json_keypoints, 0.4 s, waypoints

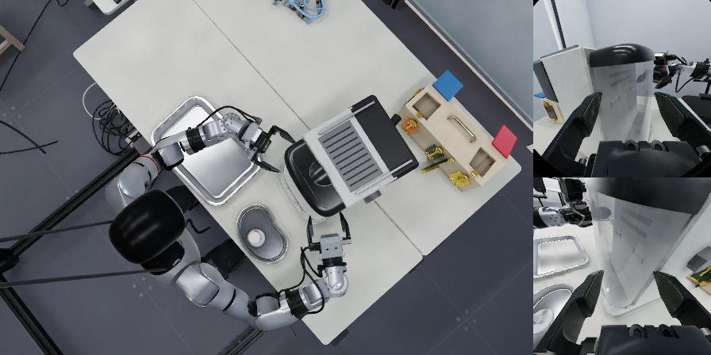R 327 -224 177, 57 79 -21, 82 -56 12, 71. L 354 -45 206, 24 -94 24, -96 -27 -9, 76. Camera 163 -183 1356, 10 11 -99, 74 -67 0
{"right": {"points": [258.6, -319.0, 202.7, 290.4, -198.7, 171.6, 364.5, -249.5, 182.7]}, "left": {"points": [325.2, 67.9, 177.7, 308.3, -57.9, 201.8, 400.1, -32.1, 210.4]}}

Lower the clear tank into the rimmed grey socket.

{"right": {"points": [229.0, -328.5, 200.0, 263.9, -207.3, 167.5, 343.3, -270.2, 177.4]}, "left": {"points": [313.5, 90.0, 183.3, 292.2, -35.5, 211.2, 389.9, -9.2, 219.3]}}
